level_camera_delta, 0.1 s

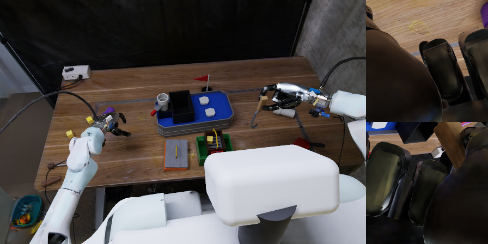R 284 703 586, -90 40 -17, 17 -4 -98, 15, tips 38 -145 240, 38 -168 240, 32 -137 143, 51 -142 133, 63 -144 118. L -252 912 625, 31 94 15, -44 0 90, 59, tips -48 132 237, -49 202 237, -17 148 143, 1 155 132, 19 160 122. Camera 1039, 0 81 59, 100 0 0

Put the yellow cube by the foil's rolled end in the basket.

R500500500500500500485t500500500i500500500 L464507511500494500503t500501500i500500500
